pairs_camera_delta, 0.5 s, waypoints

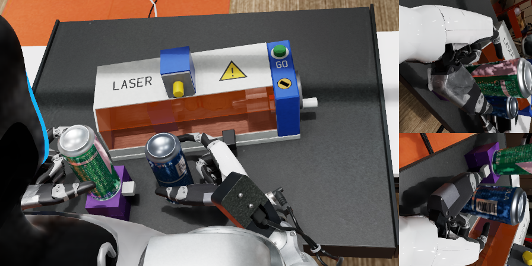R -42 47 797, -93 -6 37, 25 -82 52, 82, tips 12 54 185, 0 154 183, -11 83 117, -28 85 117, -46 87 119. L -161 34 745, 98 -21 7, 21 78 -58, 82, tips 7 -51 187, -3 -152 182, -16 -83 118, -33 -83 117, -51 -87 118. Camera 740, -16 -56 -81

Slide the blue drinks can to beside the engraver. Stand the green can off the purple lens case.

R: position x=-4 y=+1 z=-1 rotation rx=+0.0 ry=-0.3 rz=-0.4 grip=-3 thumb thumb_x=+0 thumb_y=+0 thumb_z=+0 index index_x=+0 index_y=+0 index_z=+0 | L: position x=+2 y=+0 z=+0 rotation rx=+0.0 ry=+0.0 rz=+0.4 grip=-2 thumb thumb_x=+0 thumb_y=+0 thumb_z=+0 index index_x=+0 index_y=+0 index_z=+0
